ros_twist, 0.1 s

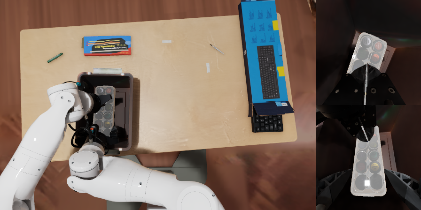R 418 229 67, 47 5 -88, -2 -100 -7, 83. L 517 231 64, 9 -14 -99, 32 -93 16, 0. Camera 444 18 875, 9 -1 -100, 0 -100 1

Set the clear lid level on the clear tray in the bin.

right_twist: {linear: {x: -0.018, y: -0.003, z: 0.043}, angular: {x: 0.00, y: 0.08, z: -0.04}}
right_gripper: {position: 0.083}
left_twist: {linear: {x: 0.002, y: -0.005, z: 0.000}, angular: {x: 0.00, y: 0.00, z: 0.00}}
left_gripper: {position: 0.000}
